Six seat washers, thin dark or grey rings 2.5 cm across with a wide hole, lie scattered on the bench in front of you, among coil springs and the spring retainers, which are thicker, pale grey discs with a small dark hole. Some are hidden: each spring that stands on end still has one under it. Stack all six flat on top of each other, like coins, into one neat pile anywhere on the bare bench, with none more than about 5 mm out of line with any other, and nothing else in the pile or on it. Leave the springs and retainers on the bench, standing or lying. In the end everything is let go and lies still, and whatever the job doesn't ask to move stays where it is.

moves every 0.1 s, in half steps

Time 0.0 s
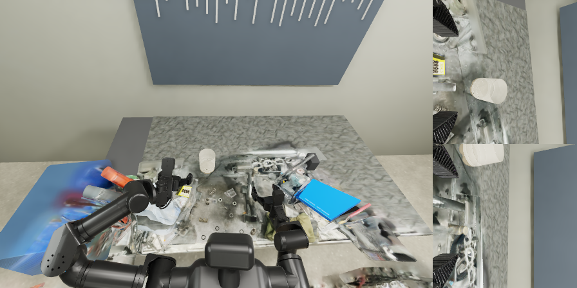C548 R572743392486526595599501514106e585773271 L461711386514559580599498484105e389677282

L516516479489506504500
L532532457479510508500
L522520468485508509500
L522518470486506507500
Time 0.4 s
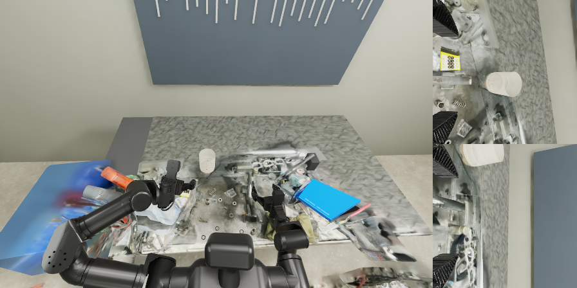C548 R572743392486526595599501514106e585773271 L466717379515568572598500479105e391673283

L529530458481508509500
L532532457483510510500
L532536455481510509500
L535540450478510510500
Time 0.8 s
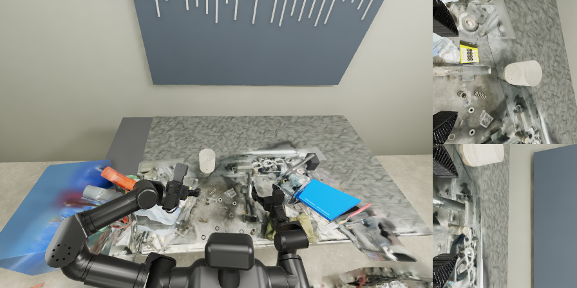C548 R572743392486526595599501514106e585773271 L472723370516578561596502473105e395666286

L531538454480510511500
L531540454478510510500
L534544452476512511500
L532540457478510510500
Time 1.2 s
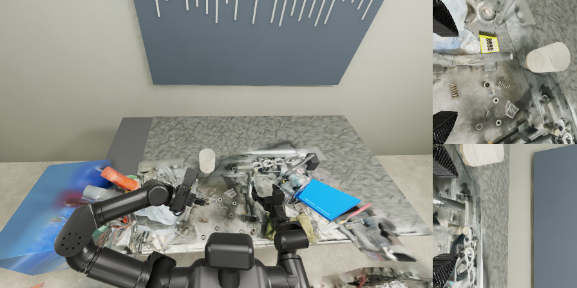C548 R572743392486526595599501514106e585773271 L479731361513587547594504465105e401659292

L531540459479510508500
L532544455476512509500
L530542456478510510500
L531544459478510510500
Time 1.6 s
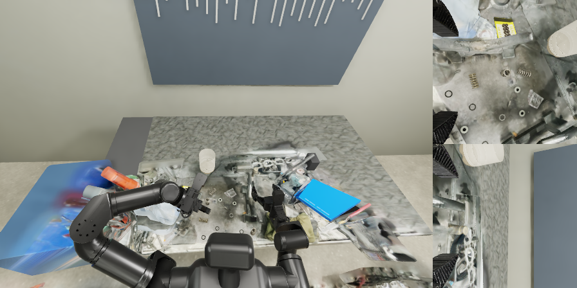C548 R572743392486526595599501514106e585773271 L485739352510594532591504458105e409653299

L532548457476510509500
L528544460479510508500
L528546460479510508500
L530546461479510508500e557484540
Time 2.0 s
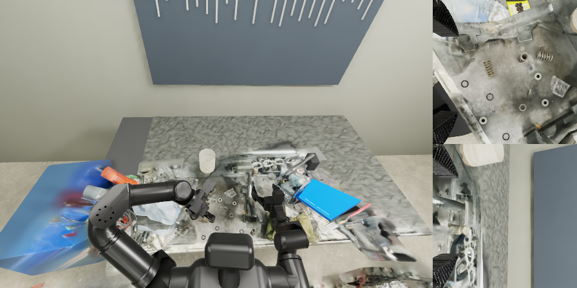C548 R572743392486526595599501514106e585773271 L491748344506598517587503451105e419650307

L527542464482508507500e555486535
L514528478489506506500
L510524482489504504500
L512524483490504502500
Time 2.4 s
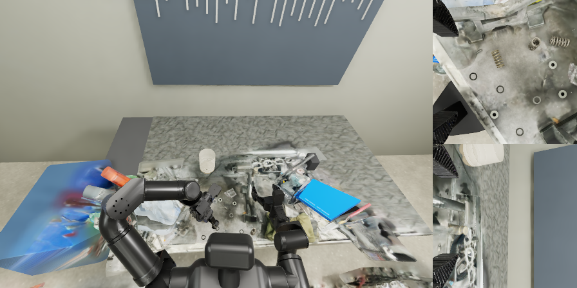C548 R572743392486526595599501514106e585773271 L494754339503600508585502448105e426649312

L512522483490504502500
L511518485492504503500e531492514
L509514489494502504500e529490508
L505510493497502503500
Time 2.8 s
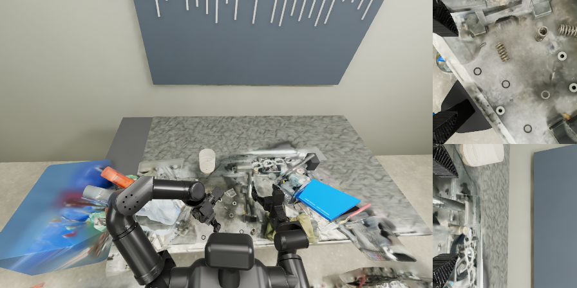C548 R572743392486526595599501514106e585773271 L496757336501600503584501446105e431649315

L507510494495502502500
L508512492495502502500
L508512491495502502500
L505506493e515492500
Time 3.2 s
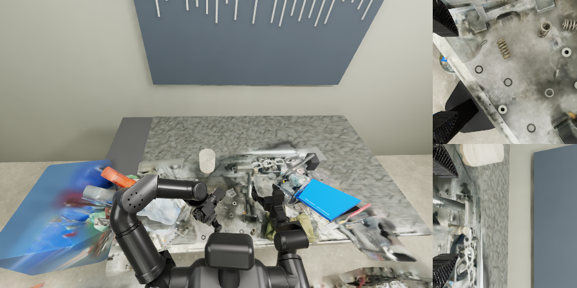C548 R572743392486526595599501514106e585773271 L497759335500600500583500444105e434649317

L503502497e510492498
hold
hold
hold
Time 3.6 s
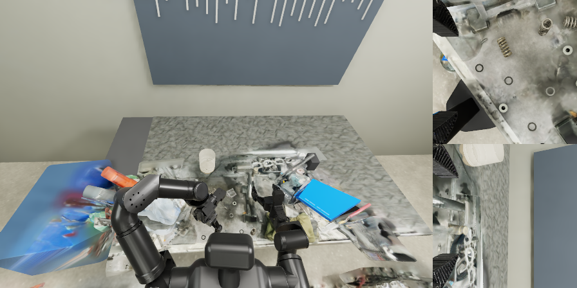C548 R572743392486526595599501514106e585773271 L497759334500600500583500444105e435649317

L496516500500488500460
L494534499500474500460
L487556494500468500460
L484570491497468501460
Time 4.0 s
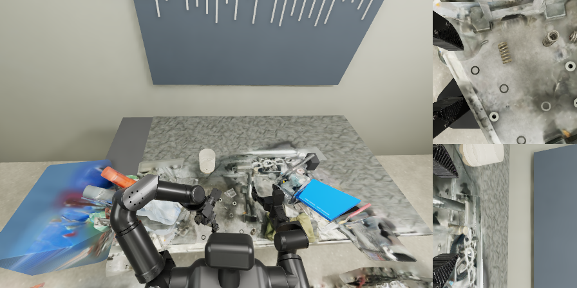C548 R572743392486526595599501514106e585773271 L495767336500600502592501460067e432653319

L492550483496480500469
L493550486496480498479
L492562492499472497489
L490556489498478499500
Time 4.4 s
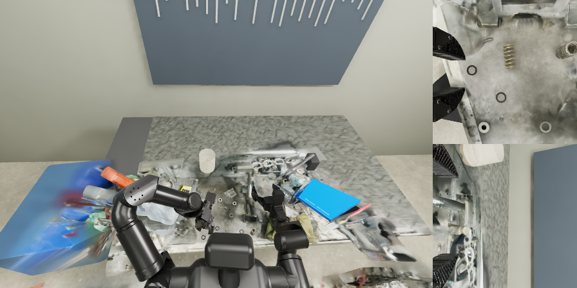C548 R572743392486526595599501514106e585773271 L494778335500600501597500476042e428662324

L490550489497482501500e472562520
L493550495498480499500e466574522
L497550486496480498500
L498536488498486499500
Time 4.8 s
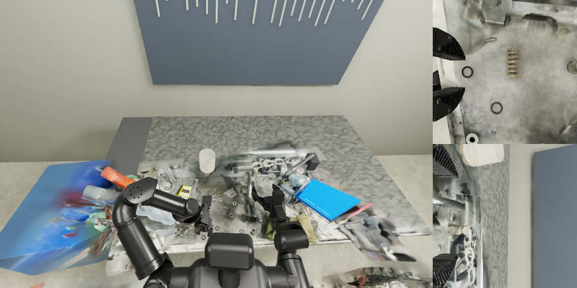C548 R572743392486526595599501514106e585773271 L493787335500600501599500489042e424672327

L497530492498490499500e477552508
L498526495498490499500e472560505
L501524492498488499500
L502518496500492500500
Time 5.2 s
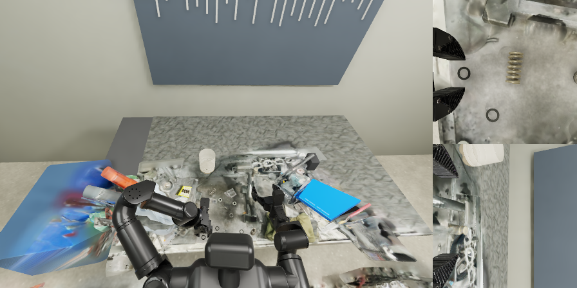C548 R572743392486526595599501514106e585773271 L492791334500600501600500496042e421680328

L500516496498494499500e482540501
L500516496498494499500e478548499
L502518496498490499500
L503514499500492500500
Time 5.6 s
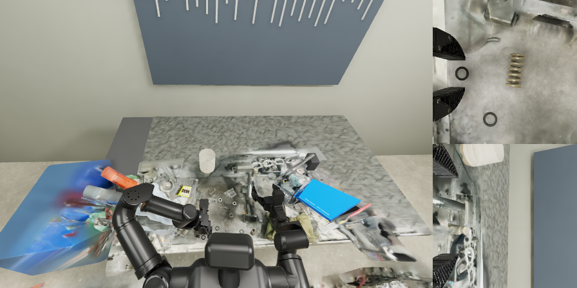C548 R572743392486526595599501514106e585773271 L492794334500600500600500501042e418686328

L501508498e490524498
L502502496e489520495
L502500496
hold
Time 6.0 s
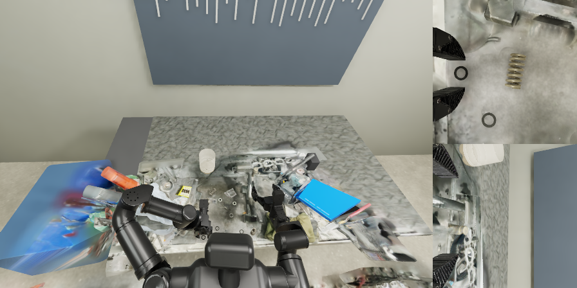C548 R572743392486526595599501514106e585773271 L492795334500600500600500502042e417689328

hold
hold
L499508497
L499514497
L499516497
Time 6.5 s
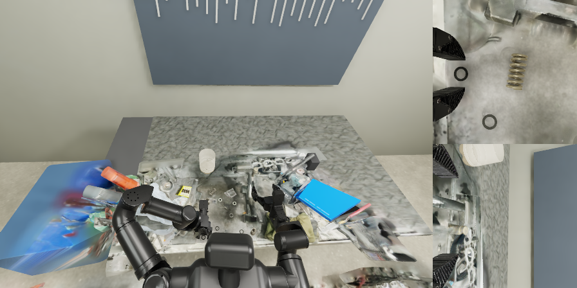C548 R572743392486526595599501514106e585773271 L492796333500600500600500502042e417690328

L500514500e489532495
L502514501e487536494
L501514498
L500508500
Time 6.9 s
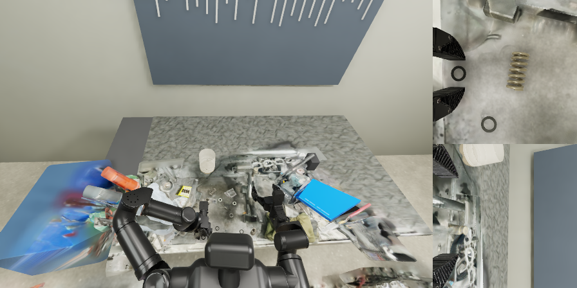C548 R572743392486526595599501514106e585773271 L492799333500600500600500502042e416695328

L499504502
L499504502500500500473
L499502502500500500473e490522493
L501502503500500500479e490520493
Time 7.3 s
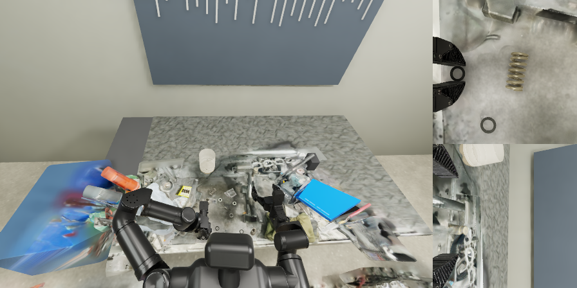C548 R572743392486526595599501514106e585773271 L492799334500600501600500501023e415696327

L502502501499498497492
L500502500500500500493
L500502500500500500493
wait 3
L515486506
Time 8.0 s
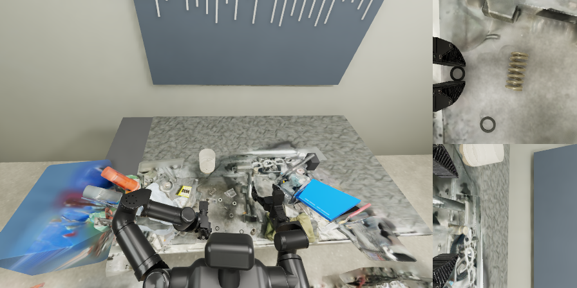C548 R572743392486526595599501514106e585773271 L492799333500600500600500502023e416697327

L529470513
L549470528
L555480535e539516526
L550488530e534526521
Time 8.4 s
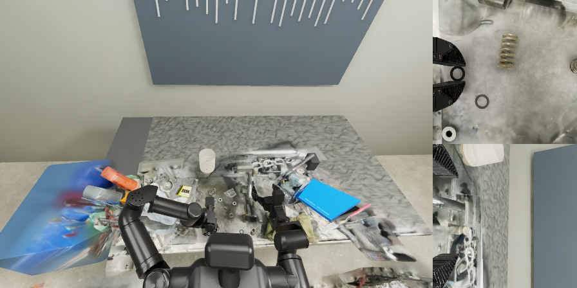C548 R572743392486526595599501514106e585773271 L501794338500600500600500502023e421697331

L542492518
L528492512
L521498511
L519500512e513522506
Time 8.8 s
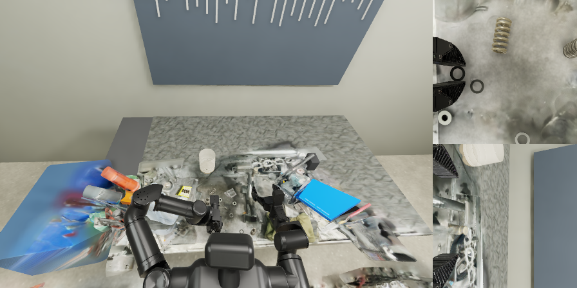C548 R572743392486526595599501514106e585773271 L506794340500600500600500502023e426699334

L519500511e511526505
L518502508
L517500507
L514500508
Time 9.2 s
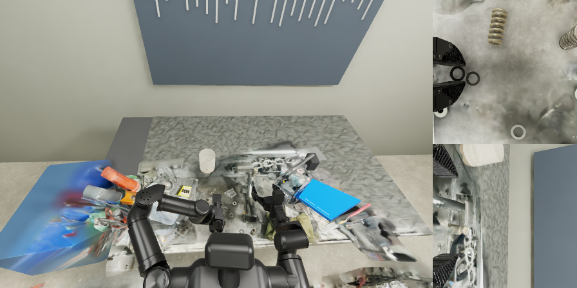C548 R572743392486526595599501514106e585773271 L510794342500600500600500502023e428703335

L512500507
L510500507
L507498503e502516501
L504498502e498516499
